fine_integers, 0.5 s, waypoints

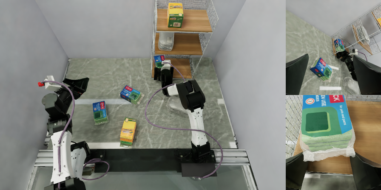R 580 -150 34, 96 3 -27, 3 -100 1, 77. L 295 295 312, 99 -15 -2, -8 -67 73, 85. Camera -170 0 974, 51 -1 -86, 0 -100 1
57977,-15045,3432,-24948,-432,-18872,7695,29469,29548,31151,17667,6228,16217,8460

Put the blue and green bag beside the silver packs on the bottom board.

48869,-12387,8553,-24517,-2271,-17928,8438,29466,29556,31115,17667,6201,16207,8460
